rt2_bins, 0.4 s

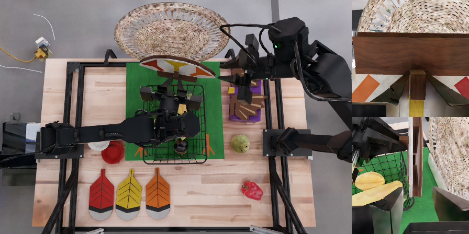R 201 -142 366, 14 77 -62, 98 -19 -2, 27. L 201 -7 320, 94 -20 -28, 20 98 -5, 14. Camera -2 -3 920, 13 -1 -99, 0 -100 1

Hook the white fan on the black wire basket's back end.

0 129 133 124 128 128 128 134 128 128 128 128 127 127 255
